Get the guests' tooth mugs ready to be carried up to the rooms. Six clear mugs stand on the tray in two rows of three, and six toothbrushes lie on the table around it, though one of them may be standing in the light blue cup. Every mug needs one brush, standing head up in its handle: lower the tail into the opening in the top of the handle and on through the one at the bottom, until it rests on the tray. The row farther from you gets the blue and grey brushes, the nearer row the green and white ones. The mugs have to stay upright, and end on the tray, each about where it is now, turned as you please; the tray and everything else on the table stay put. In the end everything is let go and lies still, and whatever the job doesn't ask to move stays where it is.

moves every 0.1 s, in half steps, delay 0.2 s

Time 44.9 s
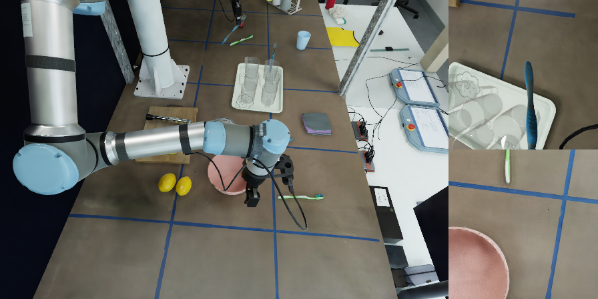C555 R520696343488599504505505400088 L523681571523591467490536593006

L516452475501506482494
L509474487499504490494
L503486494
L502492498
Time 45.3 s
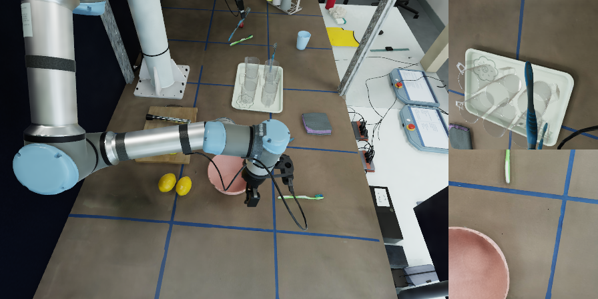C555 R520696343488599504505505400088 L527672566534588466499537593006

L500496498
hold
hold
hold
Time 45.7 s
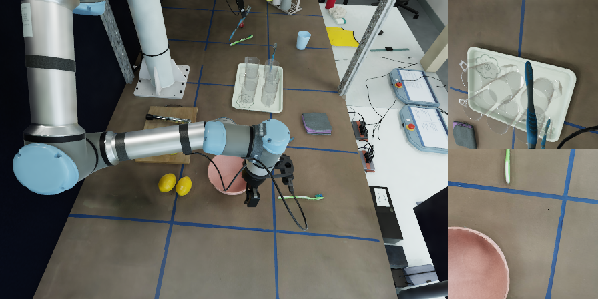C555 R520696343488599504505505400088 L527671565535587465500537593006

L506506496502502498494
L522514476503510490494
L546526446506522475494
L573540410509534461494
L592550378512546445494
L604556353515552433494
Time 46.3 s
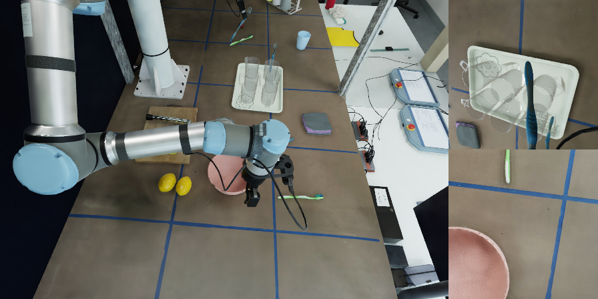C555 R520696343488599504505505400088 L530673561538585464508536593006

L607558339518556426494
L603556335520554422494
L591552342522550424494
L575544357522542428494
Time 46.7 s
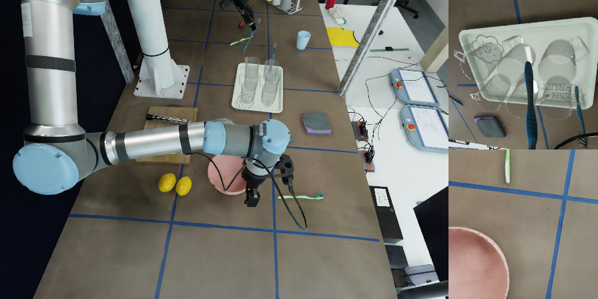C555 R520696343488599504505505400088 L543679544552575459537524590006

L558536381519534438494
L541526410516524453494
L525516442512516469494
L513510467507508481494
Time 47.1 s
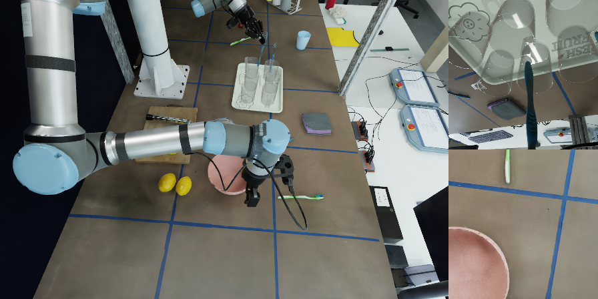C555 R520696343488599504505505400088 L551684527564562454556503583006

L507506483503504492494
L503504492
L502502496
hold
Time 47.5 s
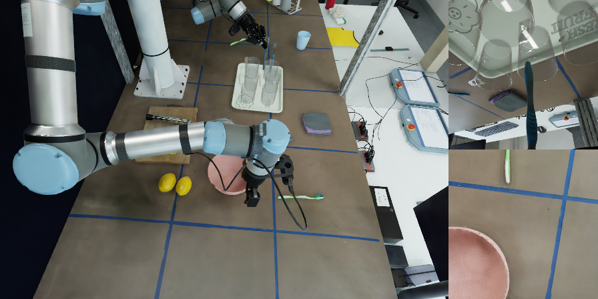C555 R520696343488599504505505400088 L553685523567558454559497581006

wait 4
L500514500
L502526500
L502536500500500498494
L502536500
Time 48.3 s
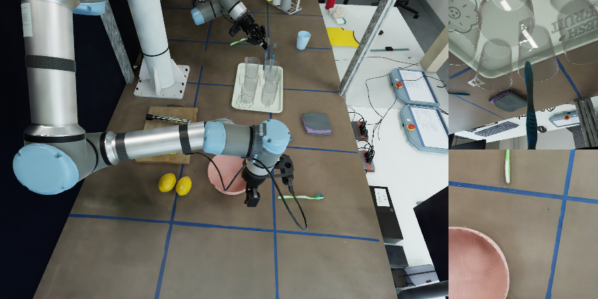C555 R520696343488599504505505400088 L553686523567558454559496581006

L500540500
L500544502
L500548502
L502550502
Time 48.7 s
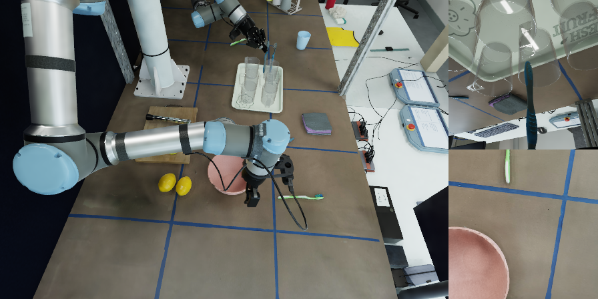C555 R520696343488599504505505400088 L553690522567557454559496581006

L502550502
L502550502
L502550502
L500550502
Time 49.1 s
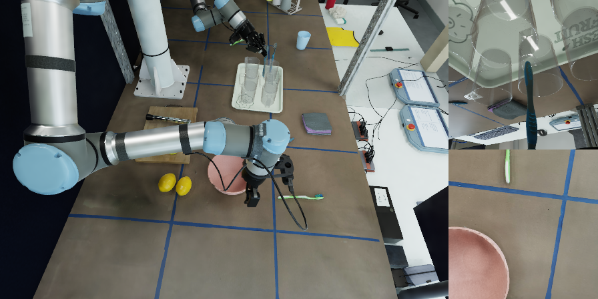C555 R520696343488599504505505400088 L554696523567557454559496581006

L500540502
L500538500
L500536500
L500534500
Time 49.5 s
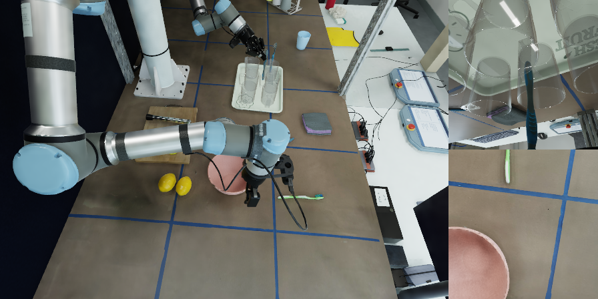C555 R520696343488599504505505400088 L554702523567558454559496581006

L502532500
L502530500
L502528500
L500526500
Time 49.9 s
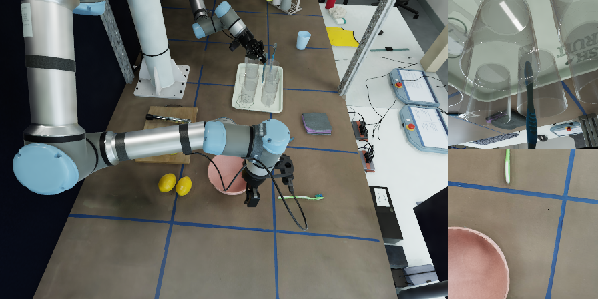C555 R520696343488599504505505400088 L554706523567558454559496581006

L500524500
L500522500
L500518500
L500516500
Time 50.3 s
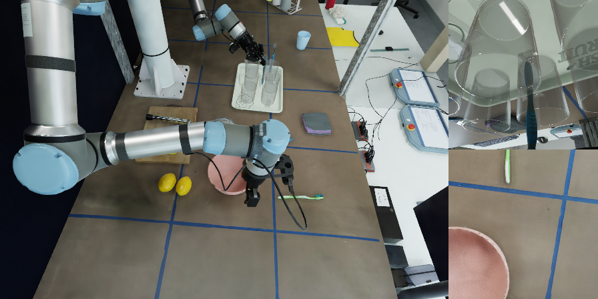C555 R520696343488599504505505400088 L554709523567558454559496581006

L500514500
L500514500
L500512500
L500512500
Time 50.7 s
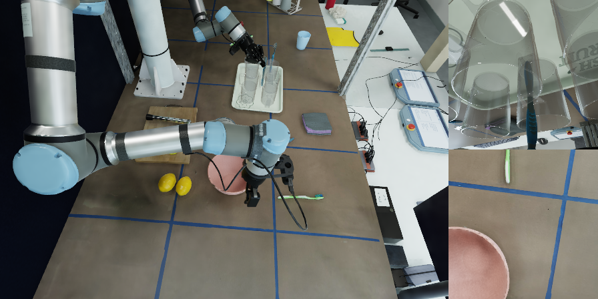C555 R520696343488599504505505400088 L554711523567558454559496581006

L500510500
L500508500
L500508498
L500508498
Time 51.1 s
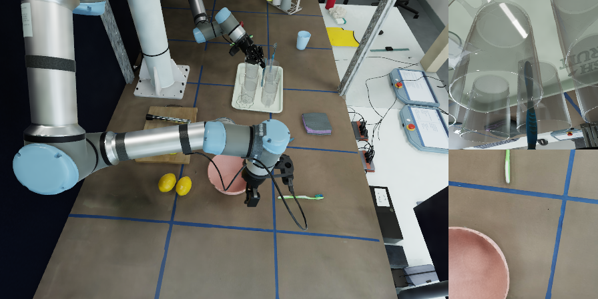C555 R520696343488599504505505400088 L554713523567558454559496581006

L500508498
L500508500
L500508500
L500508500
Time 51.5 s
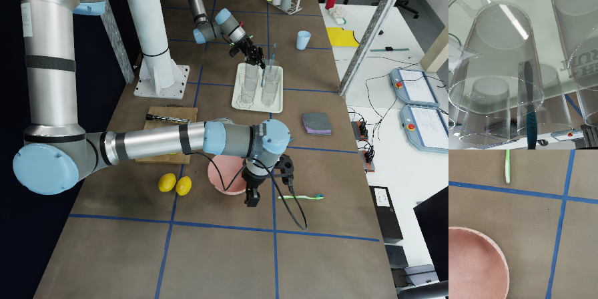C555 R520696343488599504505505400088 L554714523567558454559496581006

L500506500
L500506500
L500504500
hold
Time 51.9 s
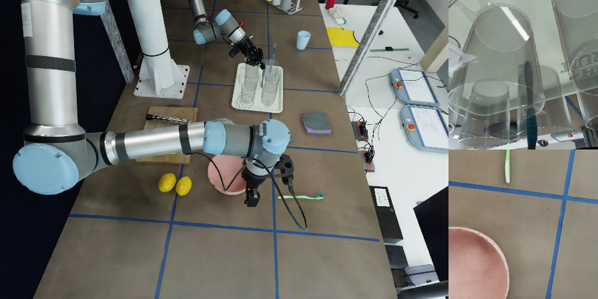C555 R520696343488599504505505400088 L554715523567558454559496581006

hold
hold
hold
L500500500500502500536
L498500500500502500536
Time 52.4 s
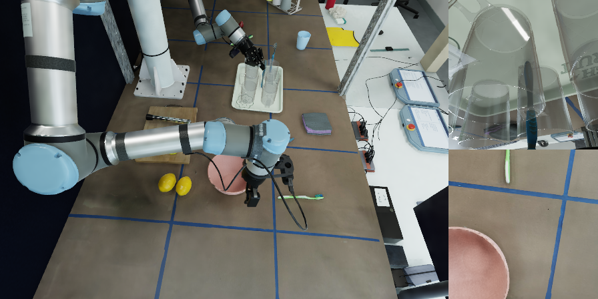C555 R520696343488599504505505400088 L554715523567557454559496581006

L498498502502502500536
L498498502502500500536
L481480516502500500524
L464460529500500500510
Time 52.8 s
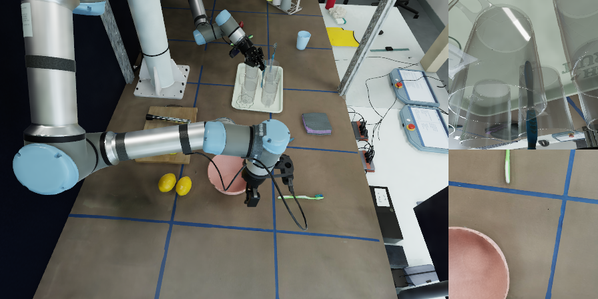C555 R520696343488599504505505400088 L554715522567557453560496580032

L447442538
L436430547
L447436540500498504500
L462444531498496506500
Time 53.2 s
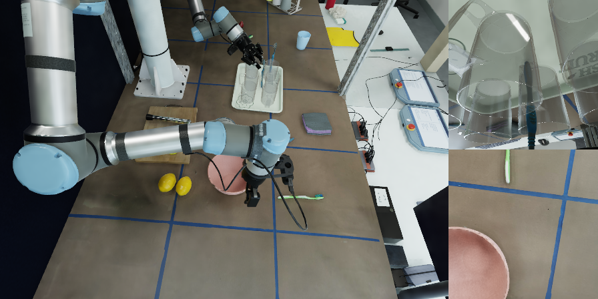C555 R520696343488599504505505400088 L549710526567557453560496580042

L478452526497490516500
L488458523496484524500
L494462525493478535500
L500462528491472543500
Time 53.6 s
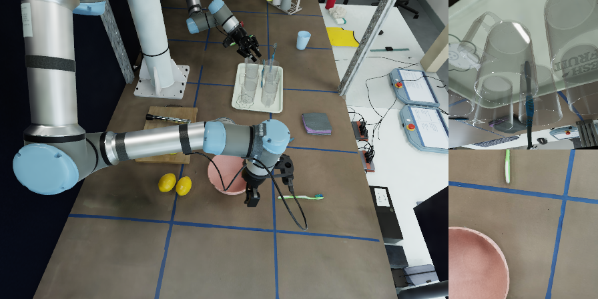C555 R520696343488599504505505400088 L545704529566560454558499581042

L501464532490468549500
L501464532490466553500
L499462532488466555500
L499462532488466555500
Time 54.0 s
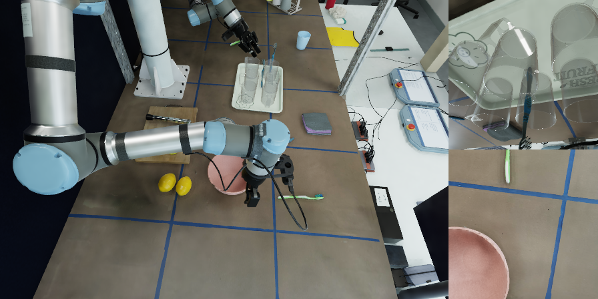C555 R520696343488599504505505400088 L545700532559570459547511587042

L499462532488466555500
L497462532488466555500
L497462532489464557500
L496462530489464557500
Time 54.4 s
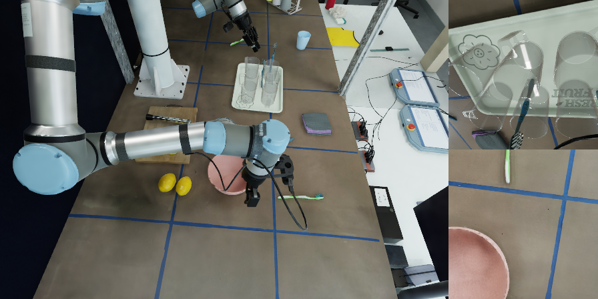C555 R520696343488599504505505400088 L544696536547580463531525592042

L498470524491472543500
L499476516494482529500
L501484510497490516500
L500490506499494508500
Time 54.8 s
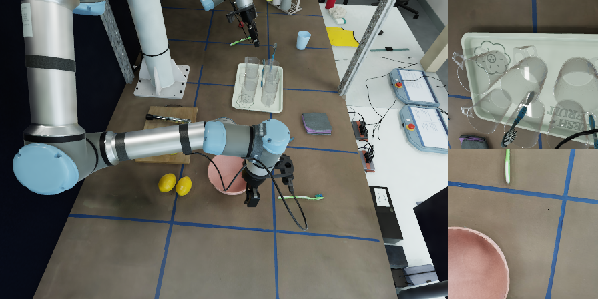C555 R520696343488599504505505400088 L544692539534587465512533594042

L502494504
L502494502
L502496500
hold
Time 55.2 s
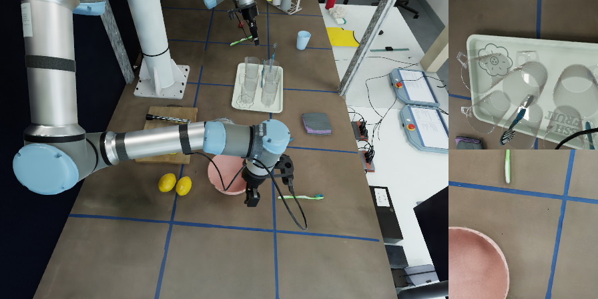C555 R520696343488599504505505400088 L544691540531588465509534594042

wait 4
L503512510500498502500
L511544535499490512500
L524588578498478526500
L539640637498462544500
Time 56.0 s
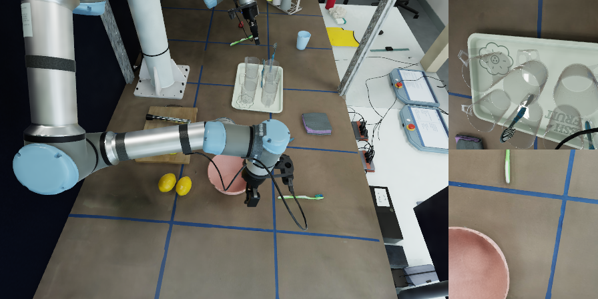C555 R520696343488599504505505400088 L544691540531588465508534594042

L546680699497446560500
L538652673496454552500
L532666720497442560500
L520620671498456546500
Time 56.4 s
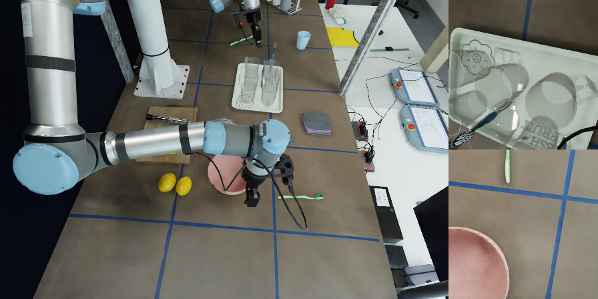C555 R520696343488599504505505400088 L549708556520593468487535593042

L514632724499444556500
L506598676499456542500
L497610733498444554500
L493582683499456542500
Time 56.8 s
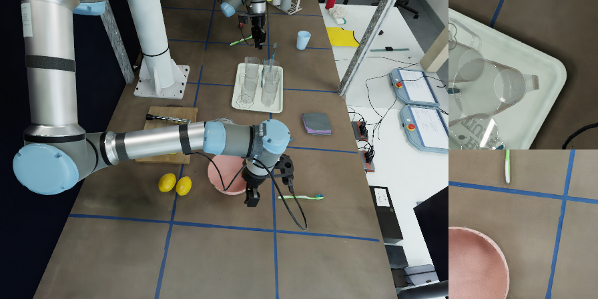C555 R520696343488599504505505400088 L551723579506595470461530587042

L479588734498446552500
L462584766499438560500
L464564720500450550500
L450556729500448552500
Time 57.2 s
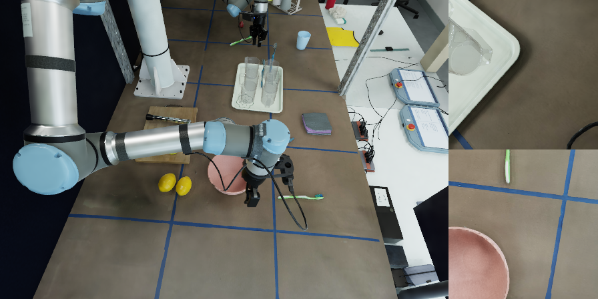C555 R520696343488599504505505400088 L550734604493595469439521576042

L447542707500452546500
L450530673501460538500
L462520624500472526500
L474512578501482516500
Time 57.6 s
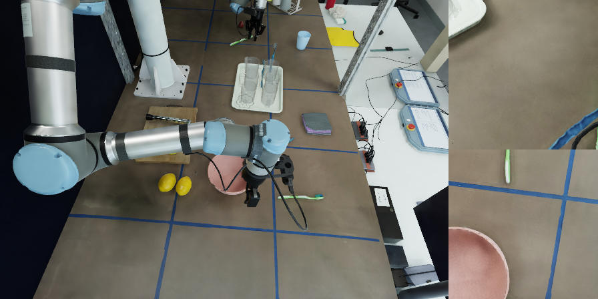C555 R520696343488599504505505400088 L545741630481592466421506561042

L485506543501490510500
L492504525500494506500
L495502514
L497502508
